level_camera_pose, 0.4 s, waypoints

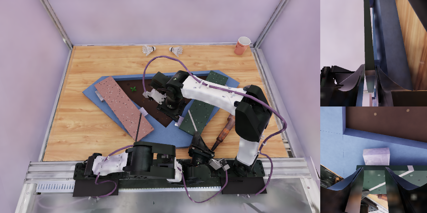R 77 745 339, -7 100 4, 49 0 87, 32. L 171 781 261, 39 7 92, -3 100 -6, 14. Camera 838, 0 89 46, 100 0 0
R519686335493600504549500587032 L543695315539507592497600494014

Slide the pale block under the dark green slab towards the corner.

R520685337493600505549500587032 L543695315540509591496600491034
